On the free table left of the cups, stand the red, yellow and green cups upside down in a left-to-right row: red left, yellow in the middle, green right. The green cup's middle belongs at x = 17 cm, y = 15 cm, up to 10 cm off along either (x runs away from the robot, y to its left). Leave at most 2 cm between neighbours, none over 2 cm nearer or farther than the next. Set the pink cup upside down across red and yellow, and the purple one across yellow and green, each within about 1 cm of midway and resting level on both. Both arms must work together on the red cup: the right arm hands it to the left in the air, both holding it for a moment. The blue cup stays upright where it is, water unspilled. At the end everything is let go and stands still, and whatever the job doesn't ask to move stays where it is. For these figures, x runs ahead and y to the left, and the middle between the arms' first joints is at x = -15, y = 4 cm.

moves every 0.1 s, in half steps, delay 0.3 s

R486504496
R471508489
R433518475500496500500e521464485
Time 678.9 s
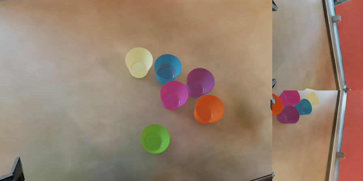C574 R590658297459559569587503550107e615623175 L433656263502558582600504495107e469628143

R406528465e534456487
R382538453496486501494
R370540449494482501494
R368538451494476499494
R368538451496470499500e551530565
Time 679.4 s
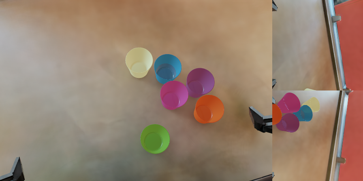C574 R580661294460559570587500549107e618618173 L433656263502558582600504495107e469628143

R372542454496464497500e547548586
R374550452493460493500
R377550458495454493500
R381550461495448493500
R406554469495450491500
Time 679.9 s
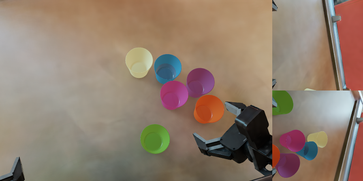C574 R545674281446564555571500570100e628624188 L433656263502558582600504495107e469628143

R424552480499456492500
R459544492501474494500
R480532497500488498500
R494516499
R500506500
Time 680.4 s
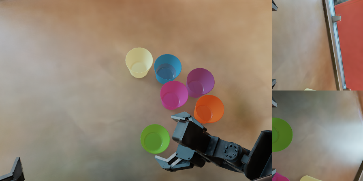C574 R521687272434570528539500592100e627640214 L433656263502558582600504495107e469628143

hold
hold
R496506501
R490510502
R481522505 Le478478486
R477534506 Le470472483
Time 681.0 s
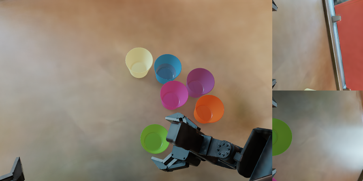C574 R520690272434571525536500593100e627641217 L433656263502558582600504495107e469628143

R485536506 L499504496
R491532503
R498524502500500500492 Le472472485
R498516500500500500492 Le464466482
R500506500500500500472 L500502498
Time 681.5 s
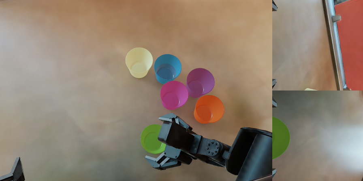C574 R516697273434571525535500594100e623643218 L433656262502558582600504495107e466625141

R500502500500500500476 L500500500
R498500500500500500484
R498500500500500500492 Le479478491
R500484502500500500492 L511498510e472482496
R500470502500500500492 L520500515
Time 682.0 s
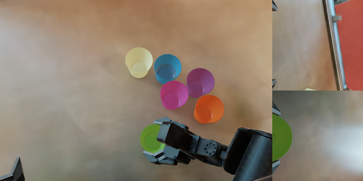C574 R516700273434571525535500594078e623643218 L433656262502558582600504495107e463622140

R495438505492508513490 L551494536501500492492
R494418509482514524490 L572490556502500484492
R498426516473522532490 L588484571505502470481e464574571
R499442520466526539490 L592482573504500460485e478588592
R503458523463528541490 L581484567503498454487
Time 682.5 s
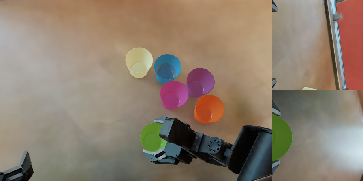C574 R515692273431568523538507592079e622643216 L439656267502559581600500497103e459624143

R504464525466530539490 L573484564504498448494
R504470525464528539490 L560486556504496446500e523554574
R504470527463528541490 L555486549502496446500e514530551
R505472531464528539490 L549496538498496447500
R503472531464528539490e459504479 L547496538500496445500
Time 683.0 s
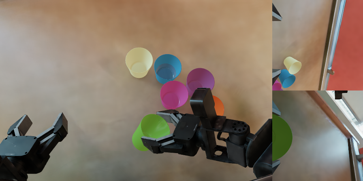C574 R514678277416549522546545576079e614644202 L459654281523554581594465497084e460644163

R500470536464528539490e465504488 L545496533501496443500e515506510
R504476537464528539490 L542498531499496445500e503498496
R501466547463528541490 L543508523496498447500
R500464551463528541490e483508507 L543504523497496445500
R500456567466526539490e500514526 L543500525499496443500e513500496
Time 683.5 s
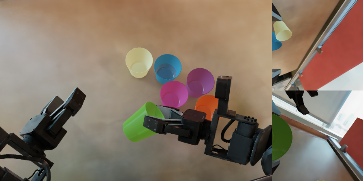C574 R513669283408524531536582544079e600645194 L473650293543534584565424497083e466651174

R494452574466522537490 L541500523499496445500e501496492
R492448578478516525490 L543510513495500455500
R491452571487510516490e498522554 L540508514496498459500
R494462552494504509490e519516548 L530506513496498473500e495498493
R495480530 L523504508496500485500e472494487
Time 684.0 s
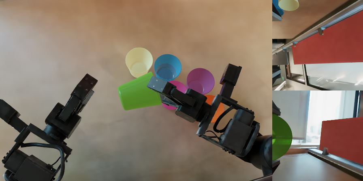C574 R513658299413503549507600506079e593648197 L484649299552509585521402498083e470651174

R496492512 L514508498497502495500
R497496504e511500508 L505508497
Re512500504 L496508497
L496508497
L496508497
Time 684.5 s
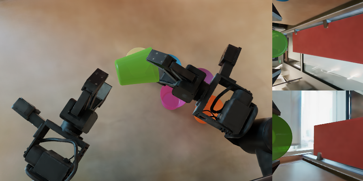C574 R512650310415500553500600500079e594651206 L492649302553498585500400498083e471651174

L498506498
L498504498
hold
hold
hold
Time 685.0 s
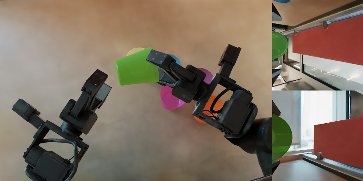C574 R512650310415500552500600500079e595651207 L492650302553499585500400499083e471651174

L510500504
L517500507
Re537496512 L535498512e488498498
Re548494516 L545494513e482498499
R499502496 L549494508
L540494506
Re544492519 L523494506500500498490e478498501
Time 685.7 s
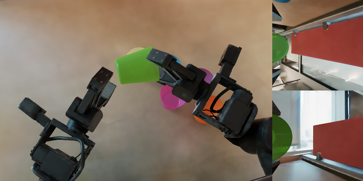C574 R512650310415500553500600499079e598651208 L496651304552500586500400500083e470651174

Re557490523 L515494504500500498490e462496500
R497502495 L512496500502502502471
L508494501502502500476
Re530494515 L502496502502500500484e475498502
Re530494515 L502500500500500500492e476496500
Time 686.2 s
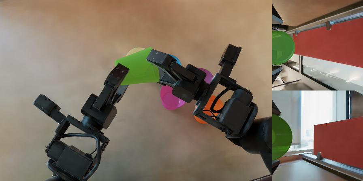C574 R512650310415500552500600500079e605650210 L502651305552501585500400501075e466651174

R500498498500500500522 L502498498500500500492
R502498500500500500522 L502498500500500500492
R517502505500500500516 L486502496e462492498
R531506511e544486515 L471502491e446486494
R545526525508496485500e557484537 L455522479501506518490
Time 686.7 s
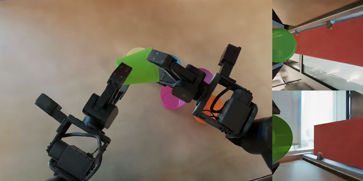C574 R512650310415500552500600500089e609649212 L503650305552500585500400500060e462650174

R551544534517490472500 L442536469501508533490
R536546542524488461500 L446546469500510549490
R514546537530484452500 L464544472501514557490
R498540528532482450500 L475538476503516559490
R494540527534482451500 L481538479503516559490
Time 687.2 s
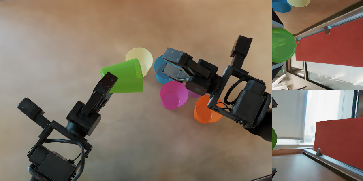C574 R519654313413504548508600506099e617647218 L495654301555506584511401499060e451646172

R488538524532480452500 L487538480501516559490
R488538524532480452500 L489538480503518557490
R486538522534480453500 L493536481503518557490e470484513
R484538522532480450500 L495540481501516559490e475490514
R482540522532480450500 L499538484503518557490
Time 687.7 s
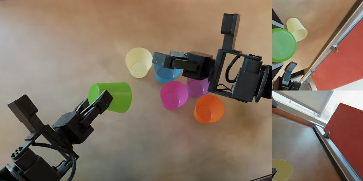C574 R519666320414534538548578541099e623643238 L487668294553539575565425493060e435639172

R480538521534480453500e473496558 L499542484503518557490
R479544519531480454500e467498554 L501550482503518555490
R475544516531482454500 L505556481501518555490
R479546515529484460500 L507566481501516545490
R478546511523484467500 L510568485501512531490
